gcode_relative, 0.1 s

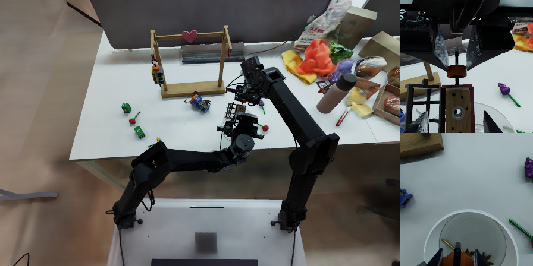R 441 -151 187, 43 7 -90, -12 -98 -13, 25. L 353 -136 183, 98 -18 -11, -19 -98 -7, 45. Camera -95 13 865, 48 2 -87, 1 -100 -1

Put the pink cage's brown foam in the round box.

T1 G91 G1 X-0.1 Y-0.7 Z-0.5 A-0.1 B0.2 C-0.8 S0.0
T2 G91 G1 X2.2 Y-2.3 Z0.2 A0.5 B-0.1 C0.2 S43.6
